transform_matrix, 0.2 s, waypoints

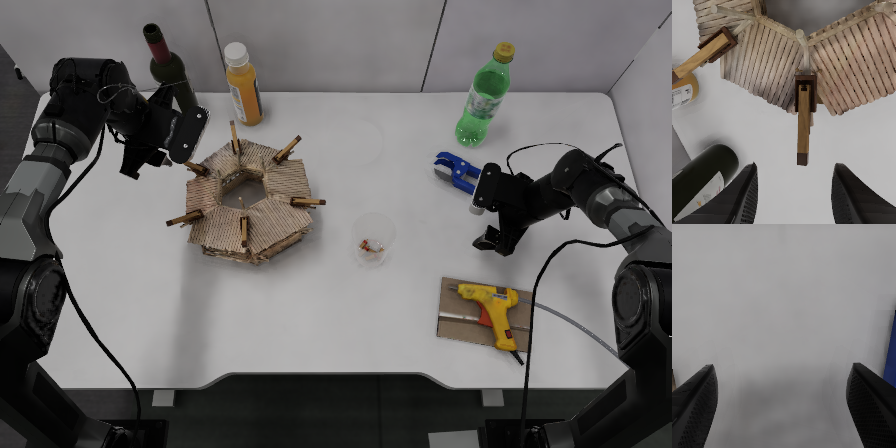R 361 -266 67, 10 33 -94, 94 -35 -2, 69. L 434 253 185, 25 -7 -96, -89 38 -26, 40. Camera -5 -8 859, 42 0 -91, 1 -100 0
right matrix: 0.332 0.937 0.104 0.361 0.877 -0.348 0.332 -0.266 0.347 -0.019 -0.938 0.067; gripper: 0.069
left matrix: -0.385 -0.888 0.252 0.434 -0.923 0.379 -0.073 0.253 -0.031 -0.261 -0.965 0.185; gripper: 0.040

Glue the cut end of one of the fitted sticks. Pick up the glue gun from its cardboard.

right matrix: 0.244 0.966 0.084 0.319 0.914 -0.258 0.314 -0.262 0.325 0.000 -0.946 0.073; gripper: 0.072
left matrix: -0.386 -0.887 0.253 0.433 -0.922 0.380 -0.074 0.252 -0.030 -0.262 -0.965 0.185
